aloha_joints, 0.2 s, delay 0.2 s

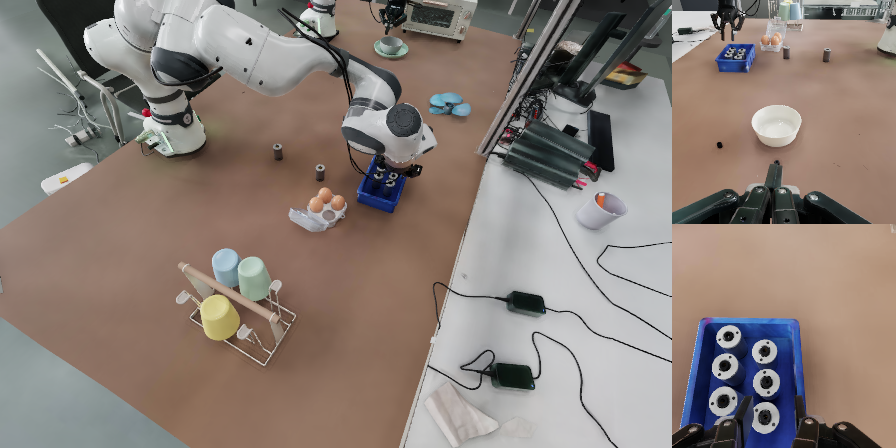R joints -27 59 43 -76 -6 126 -91, 738 -377 101, -1 51 -86, 100 7 3, 38. L joints -95 41 95 -149 -99 84 143, 421 309 202, 8 -86 -50, -100 -9 0, 0. Camera 832 -1083 769, -21 54 -82, 89 45 6
[-1.658, 0.715, 1.652, -2.604, -1.723, 1.461, 2.497, 0.00, -0.472, 1.029, 0.752, -1.334, -0.108, 2.201, -1.596, 0.43]

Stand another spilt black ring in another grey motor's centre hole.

[-1.658, 0.715, 1.652, -2.604, -1.723, 1.461, 2.497, 0.01, -0.380, 0.919, 0.783, -1.512, -0.100, 2.333, -1.381, 0.43]
